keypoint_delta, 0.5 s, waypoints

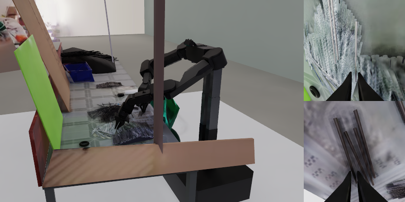R -63 783 1915, 0 100 0, -91 0 41, 10. L -237 781 1613, -47 88 -5, 87 47 11, 10. Camera 795, 0 34 94, 100 0 0

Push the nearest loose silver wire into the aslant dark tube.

R499499499497499502505500498 L501503499502501497502501497
